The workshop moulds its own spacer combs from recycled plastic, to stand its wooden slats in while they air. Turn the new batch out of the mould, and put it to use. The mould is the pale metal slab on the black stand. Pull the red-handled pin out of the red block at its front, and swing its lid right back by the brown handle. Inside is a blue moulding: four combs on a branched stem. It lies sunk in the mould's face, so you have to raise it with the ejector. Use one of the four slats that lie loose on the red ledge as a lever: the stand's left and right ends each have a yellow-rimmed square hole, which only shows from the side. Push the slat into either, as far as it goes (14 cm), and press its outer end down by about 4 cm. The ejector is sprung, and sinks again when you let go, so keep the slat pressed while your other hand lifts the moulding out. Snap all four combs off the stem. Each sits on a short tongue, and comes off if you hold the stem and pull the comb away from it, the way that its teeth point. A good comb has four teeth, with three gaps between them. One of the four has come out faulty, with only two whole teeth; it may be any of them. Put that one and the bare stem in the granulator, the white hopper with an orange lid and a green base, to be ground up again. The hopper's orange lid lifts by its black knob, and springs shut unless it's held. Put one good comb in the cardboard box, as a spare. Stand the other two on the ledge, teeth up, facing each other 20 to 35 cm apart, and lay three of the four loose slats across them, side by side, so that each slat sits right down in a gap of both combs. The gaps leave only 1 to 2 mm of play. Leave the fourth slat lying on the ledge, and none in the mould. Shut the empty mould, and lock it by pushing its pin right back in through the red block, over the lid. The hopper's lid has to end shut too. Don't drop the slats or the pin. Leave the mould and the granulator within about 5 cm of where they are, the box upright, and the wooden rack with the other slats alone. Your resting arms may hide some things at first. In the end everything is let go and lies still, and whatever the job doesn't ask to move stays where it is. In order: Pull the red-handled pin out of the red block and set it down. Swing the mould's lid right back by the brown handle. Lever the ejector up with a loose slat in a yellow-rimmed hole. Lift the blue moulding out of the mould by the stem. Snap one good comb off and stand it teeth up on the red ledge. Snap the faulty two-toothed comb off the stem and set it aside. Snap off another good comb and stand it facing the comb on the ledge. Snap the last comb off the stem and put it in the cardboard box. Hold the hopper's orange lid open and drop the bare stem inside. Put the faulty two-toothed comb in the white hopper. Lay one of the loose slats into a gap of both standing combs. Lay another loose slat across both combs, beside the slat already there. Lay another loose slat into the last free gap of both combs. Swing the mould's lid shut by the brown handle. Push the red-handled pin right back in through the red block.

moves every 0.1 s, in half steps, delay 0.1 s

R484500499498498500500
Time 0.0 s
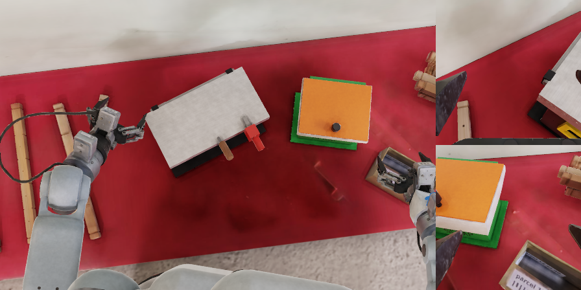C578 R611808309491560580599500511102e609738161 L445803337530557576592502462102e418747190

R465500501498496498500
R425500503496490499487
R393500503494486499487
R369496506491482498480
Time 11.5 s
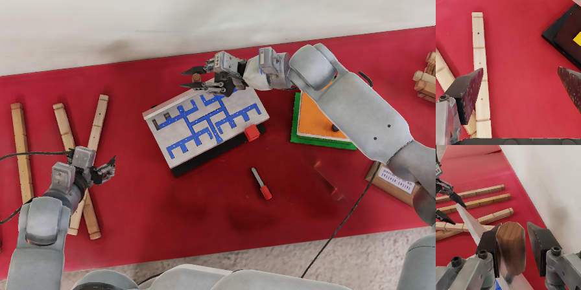C578 R476776348408539509513509599027e599726273 L422821303515581556597499476067e413732175

R459512602465542497500 L425556390471486508486
R465520592470540494500 L434550403475488507484e478460484
R471524581476536492500 L443540419478490504490e472462491
R483520558485526495500 L462528444484494503491
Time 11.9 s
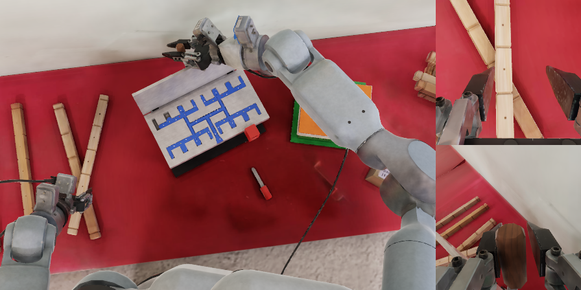C578 R468778364413545522537528589026e588728277 L411830286508590544599499484050e410726171

R491514538489516498500 L475518464491496504495
R500508520494508499500 L489508484e484486503
R504504511e499492506 L494504491e485486505
R505502507 L499502496
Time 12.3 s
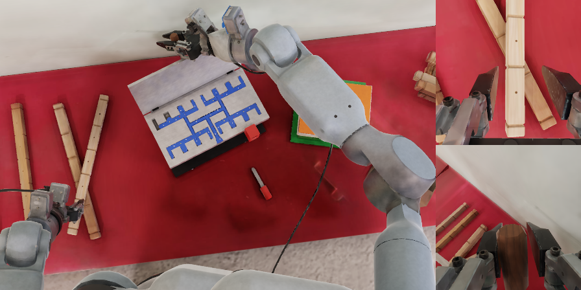C578 R465781370416548526545533583026e581728278 L406833280505592539599500486043e407722170

R507502507
R505502507
R505502507
R507502507
R507502507
R505502507
R505502507
R507502507
R507502507
R505502507
R505502507500502500519 L498512500500500502500
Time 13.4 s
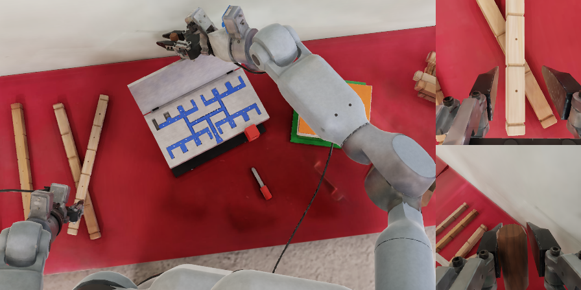C578 R465781370416548526545533583026e582727279 L406833280505592538599500486043e407722171

R507502507500502500519 L498524502501500506500
R505500505502502500514 L500540508502502510500
L504552509502502512500e491516524
Re506486509 L504556509502502512500e489516527
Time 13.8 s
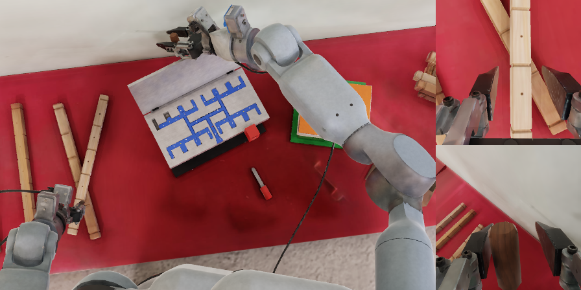C578 R466781371417548528546532583044e582727279 L405840281499592540599508486043e407725173

Re506484509 L504554507502504512500
L504540507502502508500
L505526505501500504500
L501512506503500504460e494502509
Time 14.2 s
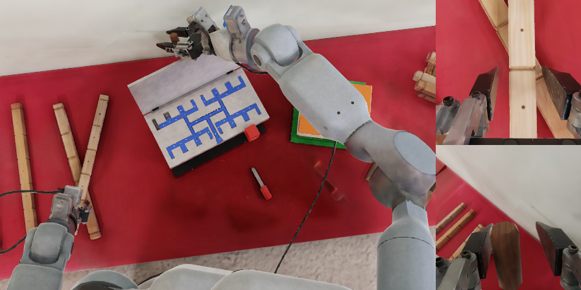C578 R466781371417548527546532583045e583725280 L405848281494591540598514484043e406728176

L503504504502500502460e491498508
L502500502500500500469
L500500500500500500478
L500500500500500500477
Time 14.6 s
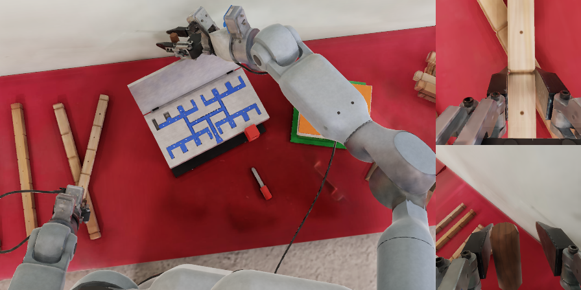C578 R466781371417548528546532583045e583725280 L405849282493591541598515484024e406728177

L500500500498500500477
hold
hold
hold
hold
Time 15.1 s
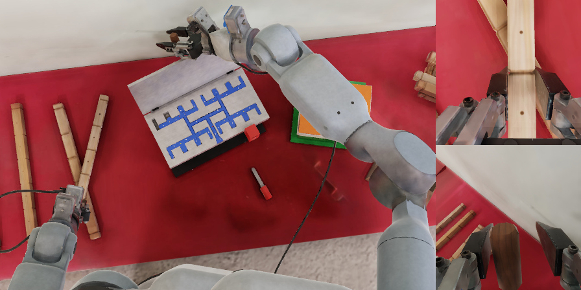C578 R466781371417548528546532583045e583725280 L405849282492591541598515484024e406728177

hold
hold
R511492496 L500482500
R525484491 L500464500
R553470479 L490450500502512498490
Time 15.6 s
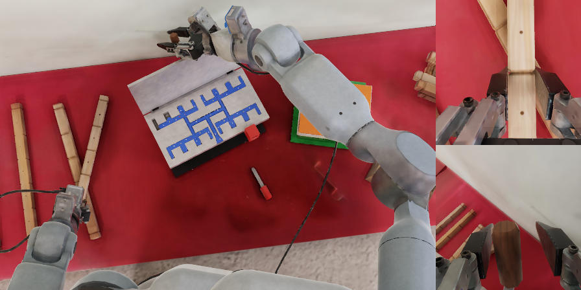C578 R468780370417548528546532583045e586725279 L406847281493591540598515484024e404726178

R570456470498500498500 L480446500503522495490e437424510
R564466453496506493500 L449458490500548492490e403388544
R543474440495508487500 L431474479498572488490
R524506414489512478494e559486476 L400488469496578493490
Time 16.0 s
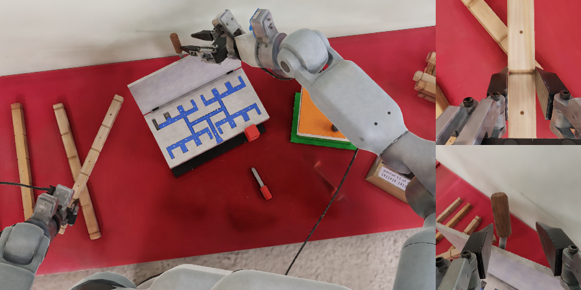C578 R482775365421553530552531580045e600724274 L402838281511590541591508458024e392711183

R521532410488518468494e541490482 L397494465496580491490
R522564396485518456491 L417498473496566491490
R522576394483524454494 L434500486497550495490
R525584397482522452492 L482500503499530496490
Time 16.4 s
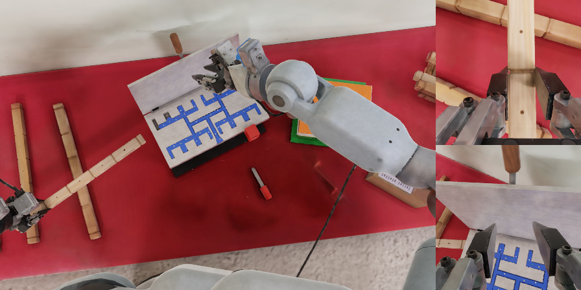C578 R489784348444575535572523566037e607722272 L387836276537589527557501418024e379700201

R522584404485522454494e455496529 L510500518500514500490
R517570423486518462493 L532498518502508498490
R514558436488514470500 L534496518
R511540461492510481500e466490523 L521498512
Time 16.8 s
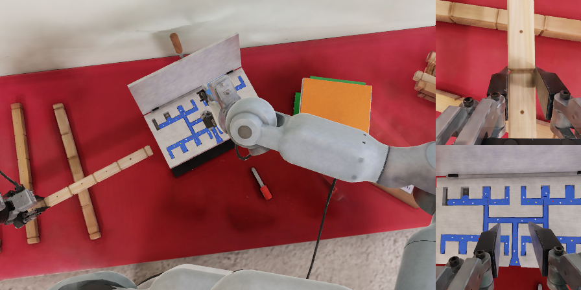C578 R495800331475591532586505551028e599720277 L388836278541589522548500412024e378701206

R505530473496506489500e477472527 L509498506
R510510498500502492500 L503498504
L503498504
L503498504
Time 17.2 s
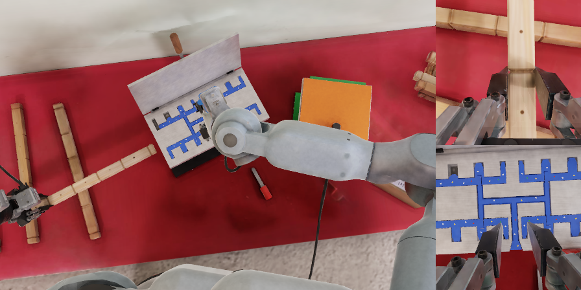C578 R496805326484594531588500547027e595718280 L390836279541588522548500412024e378701207

L503498504
L502498502
L502498502
L502498502
L502498502
L502498502
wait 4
L505500505
L512500508
L516500511
L521500512
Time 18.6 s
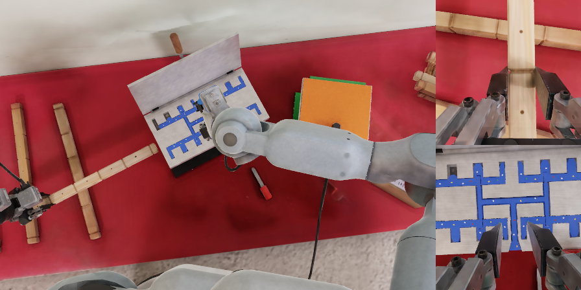C578 R496805326484594530588500547027e595718280 L392836280541588522547500412024e378701207

L518500511
L518500511
L512500508
L505500503
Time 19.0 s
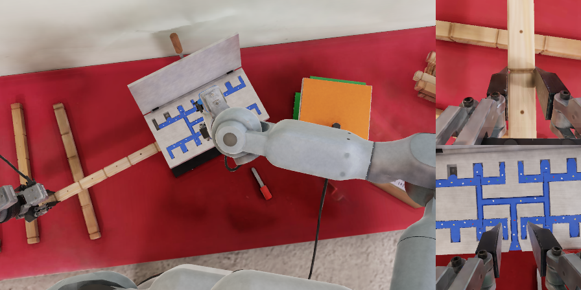C578 R496805326484594530588500547027e595718280 L395836282541588522547500412024e378702207

hold
hold
L516500509
L532500516
L552498528
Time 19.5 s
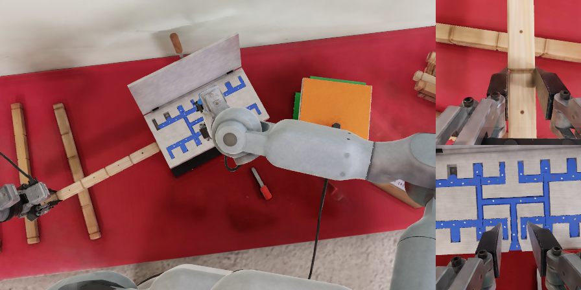C578 R496805326484594530588500547027e595718280 L397836283541589522548500412024e378702207

L564500534
L548498527
L550498527
L557502530
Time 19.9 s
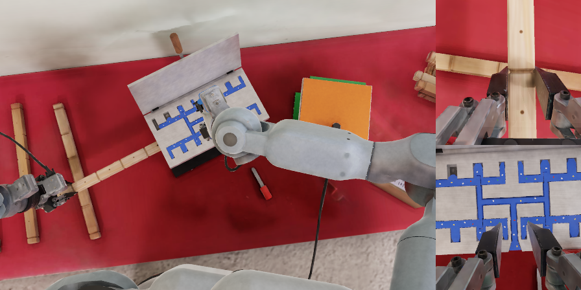C578 R496805326484594530588500547027e595718280 L407837288540589522547500412024e378705209

L550498527
L550498527
L555502530
L546498526
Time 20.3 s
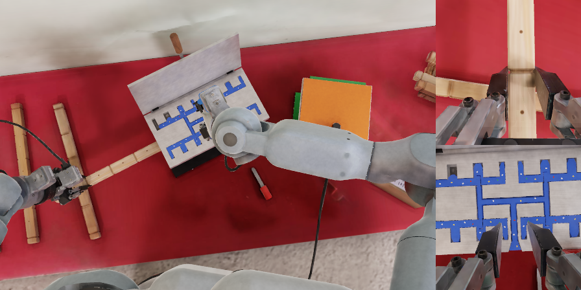C578 R496805326484594530588500547027e595718280 L417837294541589522547500412024e379708211

L530498517
L525500511
L520508508
L511516502
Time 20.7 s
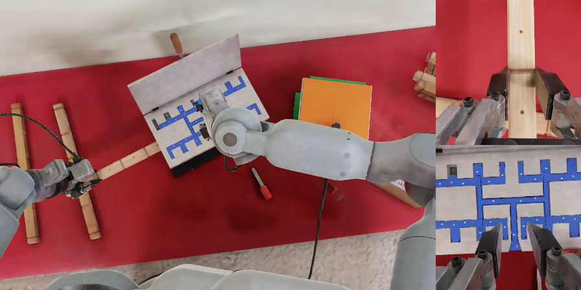C578 R496805326484594530588500547027e595718280 L422837296541588522547500412024e380711212

L502524498503500493490
L501530496504500489490
L499524494503498493490
L501522494501498494490
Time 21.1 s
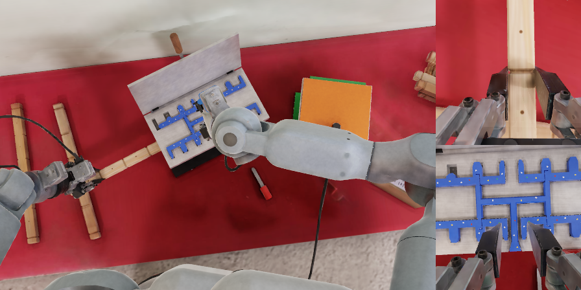C578 R496805326484594530588500547027e595718280 L423840297546586524546501411024e382715212

L501524494502498491490
L501526494502498491490
L501522494501498494490
L501522494501498494490
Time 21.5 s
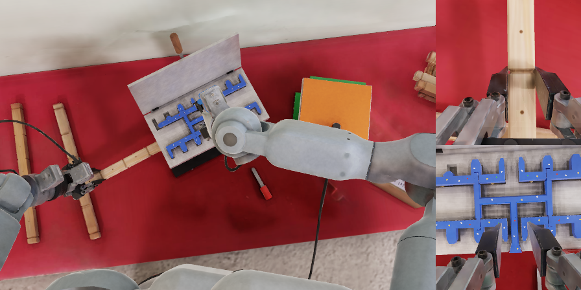C578 R496805326484594530588500547027e595718280 L423843298551582527546501411024e384719212

L502522491503498493490
L502524491503498493490
L500518492
L500516492
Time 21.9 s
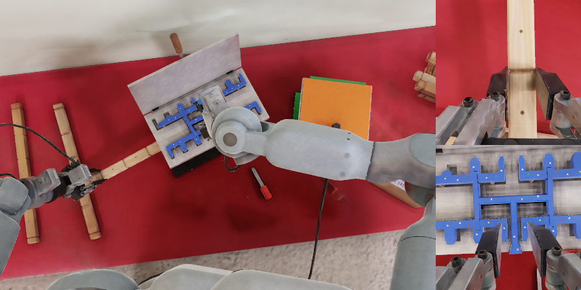C578 R496805326484594530588500547027e595718280 L423844298554579529546501411024e385721211

L502514491
L502514491
L502514491
L502514491
L502514491
L502514491
L502514489
L500514490
L500514492
L502514491
L502514489
R496512503 L500514490
R495522507 L500514490
R496540511e483484516 L502514491
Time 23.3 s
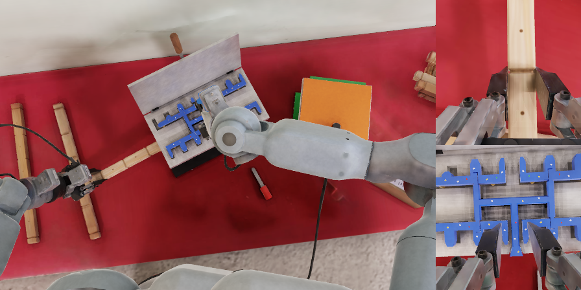C578 R495806327483594531588500548027e594718281 L423844298554579529546501411024e385722211

R495552515e477482519 L502514491
R500552522 L500512490
R500552520 L500512490
R498540513 L502514491
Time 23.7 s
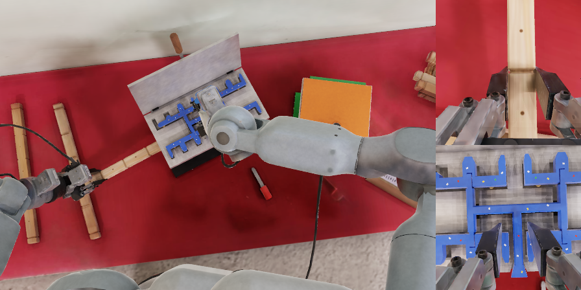C578 R494815330483594530588500548027e590717283 L423844298554579529546501411024e385722211

R499528506e486488511 L502514491
R501512506500502500473e492484512 L500514490
R505502505502502500473 L500512490
R503500504500502500484 L502512489
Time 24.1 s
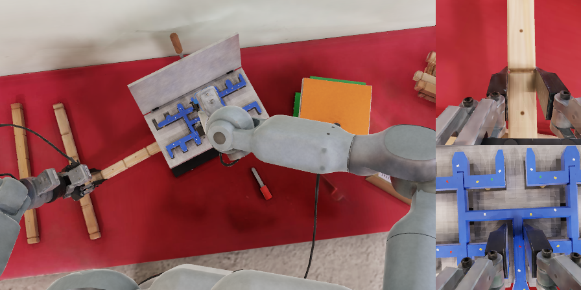C578 R493820331483594531588500547009e587716284 L423844298554579529546501411024e386722211

R502500500500500500491 L502514491
R500500500500500500491 L500514492
R500500500500500500491 L500512490
L502512489
L502514491
L500514492
L500512490
L502512489
L502514491
L500514492
L500512490
L502512489
L502512491
L500512490
L500514490
L500512490
R500486500 L502512489
R500470500 L500512492
R501450504511492504491 L500512490
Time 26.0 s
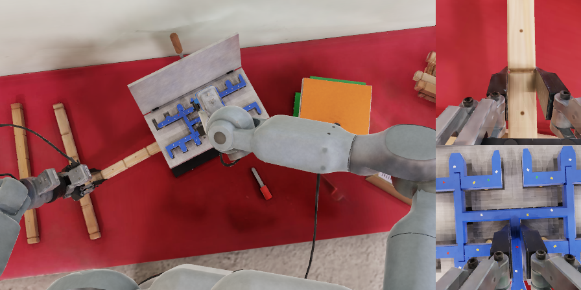C578 R494819331484594530588500547009e588716284 L423844298554579529546501411024e385722211

R503440505522486510491 L502514489
R508440498533478514491e567464491 L500502492493498507490
R507444493540470515491e574466481 L498488492490498512490
R510444490541464510491 L498474492491500516490
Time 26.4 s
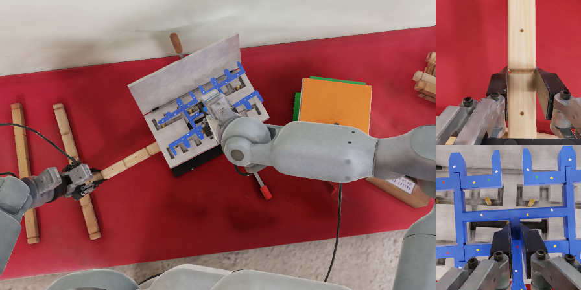C578 R495806333470582548580494559009e600709282 L423843298551582527547500412024e384719212

R512446487540460504491 L499468494491500516490
R513444491538456495491 L496472493492500512490
R515446493534454487491 L495476493495500507490
R514444499533452479491 L465488478
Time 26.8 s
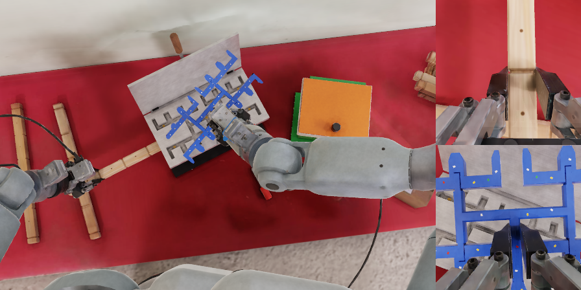C578 R497795332454568557557474578009e610699280 L422838297543587523547500412024e380712212

R516448501529452474491e521424502 L440496467
R515452501533450469491e511420506 L413504452
R517456503534448465491 L402504446
R512464500537444460491 L397504443
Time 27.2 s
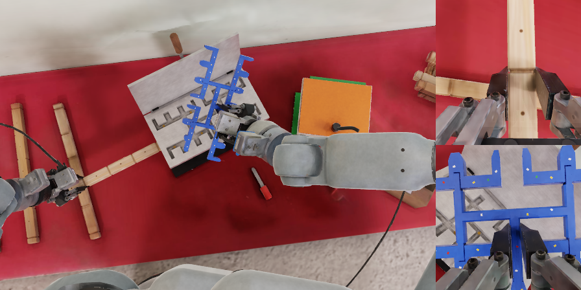C578 R499786331448566554523449583009e612685281 L411836290544587523546500411024e379706210

R511466504541442457491 L397504445
R510478500544440453491 L402504448
R509482504548436452491e450416514 L409504451
R509490502551434447491e441426512 L434502464498490502490
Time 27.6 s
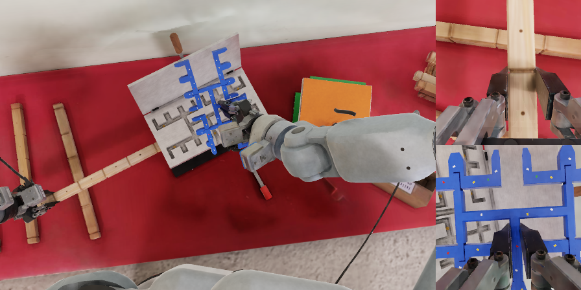C578 R500781331446567551469427561010e603665285 L392837280544587523546500411024e378702207

R509496504553434447491 L454502474498482502490
R502496502555430446491 L491502485500456500490
R509498504556430444491e416442506 L513502493500434500490
R509500504558430442491e421454501 L542498494500422498490
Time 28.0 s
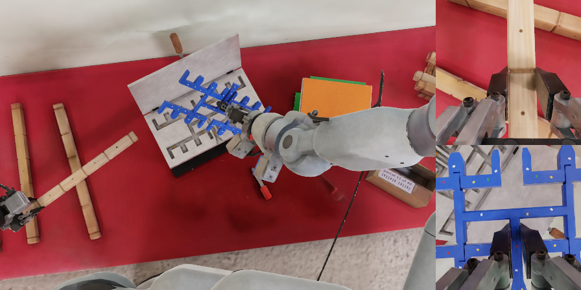C578 R500780331446567550423436503010e587651288 L384837277535588532567501425024e381702199

R505500503557432446491 L552494506500416498490
R502498500557430446491 L555498510501418496490e584556388
R507498503557430446491e506500499 L549502513504418497490e604580398
R502498502557430446491e514506499 L530510517505430497490
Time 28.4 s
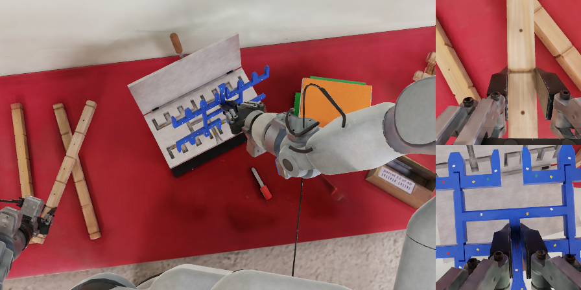C578 R502780331447568551425490435010e576645288 L391839275505589546599501487024e395711177

R498498502559428446491 L518514517505444497490
R496498499555430448491 L487540509502454500490
R500500500552436451491e510506500 L478558502502460498490
R503498504543448461491e516508501 L480564500500476498490
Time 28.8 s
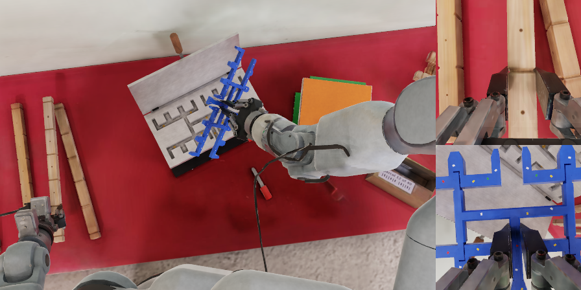C578 R502780332447568551475545414010e576645288 L390846277489587547597501522024e410724170

R498498500533460471491 L493562497500490498490e509534525
R498500498520474480491 L498546500
R500500498512484487491e522510500 L500538498
R500498500507492495491e529512500 L500520500
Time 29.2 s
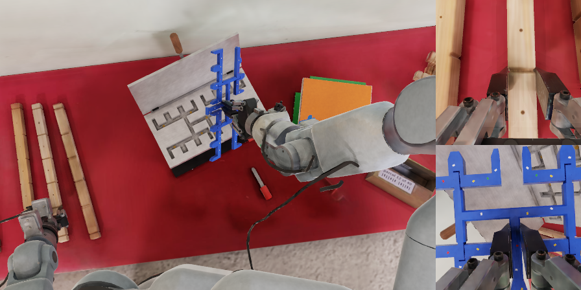C578 R502780332447567552500561421010e576646288 L389855277487587547596500527024e413731173

R496500499 L502508500
R493498497 L504504499
R496498499 L504504499
R496498499 L504504499
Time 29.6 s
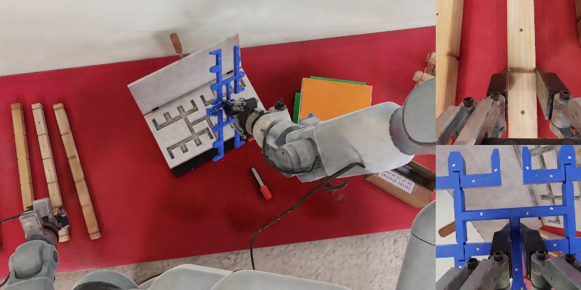C578 R502780332447567552503562422010e579647289 L388856277487587547596500527024e413732174

R496498499 L504504497
R496498499 L504504497
L504502497
L504502497
L502502498
L502502498
L504502497
L504502497
L502502498498500500515
L502502498498500500515
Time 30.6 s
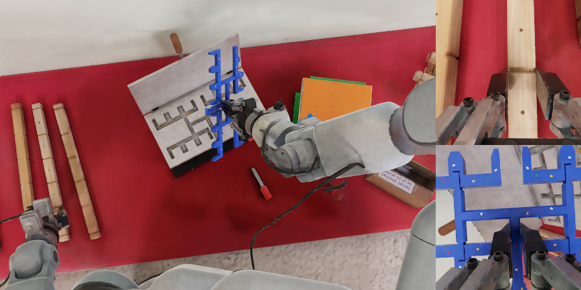C578 R501780332447567552503562422010e579647289 L388856277487588547596500527024e413732174

L504502499500500500513
L504502501500500500505
hold
hold
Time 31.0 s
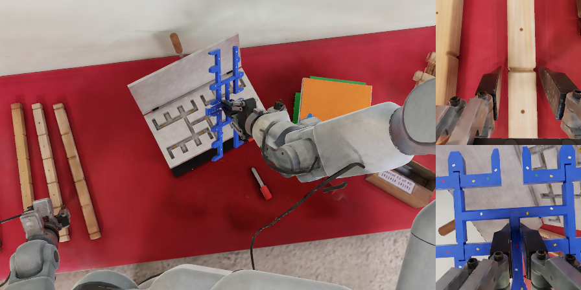C578 R501780332447567552502562422010e579647289 L388856277486588546596501527037e413731174

hold
L502484500
L502466500
L509444504504502497500
L520430506507504496500
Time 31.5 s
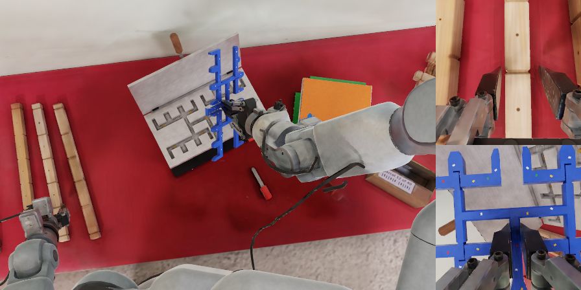C578 R501780332447567552502562422010e579647289 L389852277487588547596500527037e413730172

L554424518516506491500
L589426525524508485500
L607426528527510484500
L612424529529512484500
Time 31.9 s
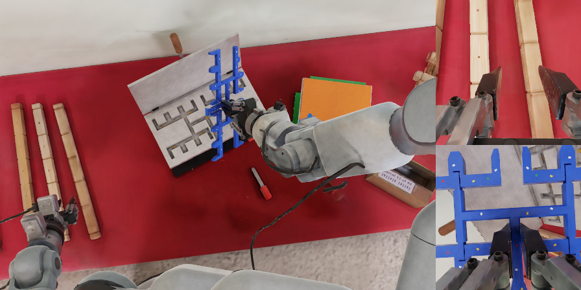C578 R501780332447567552502562422010e579647289 L402837282496581558597490521037e415723165

L618426528529512482500
L615426526527512482500
L615426526527512482500
L616426528529512482500
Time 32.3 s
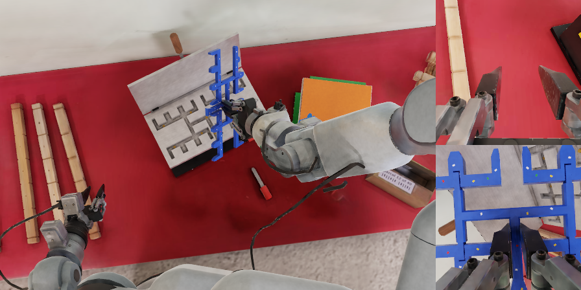C578 R501780332447567552502562422010e579647289 L426822289511566574596475509037e420720159

L616428528529512482500
L614428529527510482500e500498498
L614426529527510482496e493502505
L618426528529512482500
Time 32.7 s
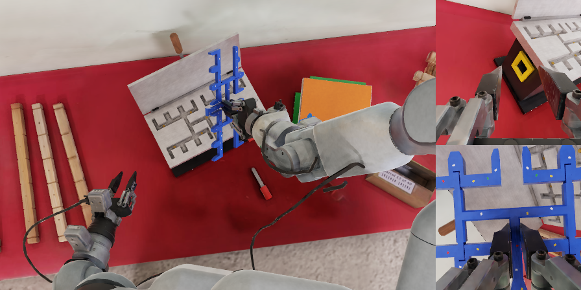C578 R501780332447567552502562422010e579647289 L449806296524547585593462495037e423720157

L618426530529512482495
L616426532529512482500e502532520
L612426533529512482500e493536528
L612430529527512484500
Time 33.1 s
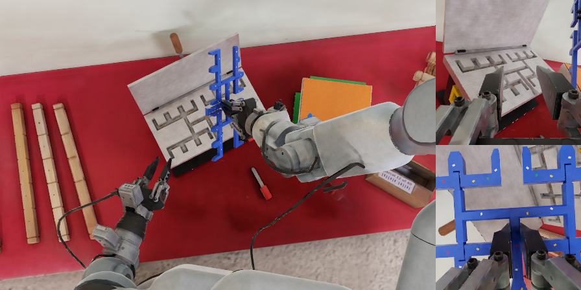C578 R501780332447567552502562422010e579647289 L475789303537521591585454476032e425726160

L592444523522510488500
L571456521518506488500e496534531
L548470515513504491500e483524530
L538480509509506494500
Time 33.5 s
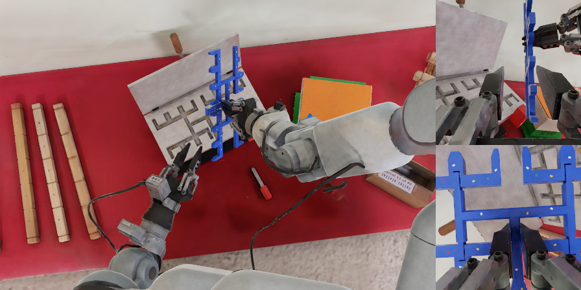C578 R501780332447567552502562422010e579647289 L489779307542507591581451466032e426732165

L519490502
L506498501
hold
hold
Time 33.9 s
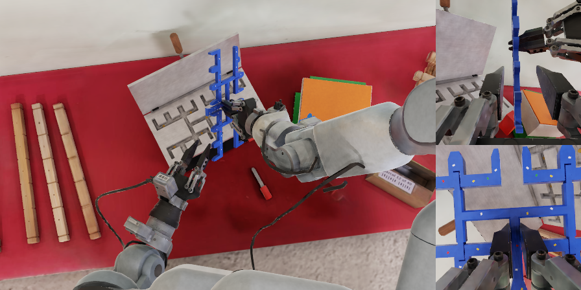C578 R501780332447567552502562422010e579647289 L492777308544503590579451463032e425734167

hold
L509504513
L518508527
L524512540500500498500
L530516547e498542549
L524514540e489534549
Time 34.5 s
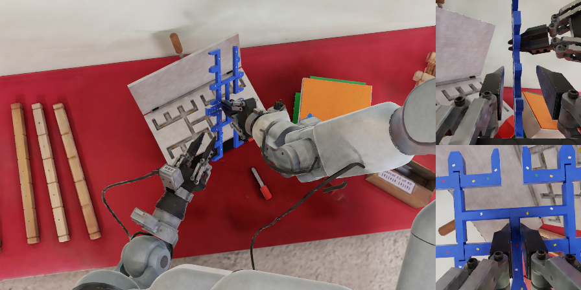C578 R501780332447567552502562422010e579647289 L496779314544503590579450464032e427739171

L522510528
L511506514500500498468
L503504505500500498468
L500502500500500500479
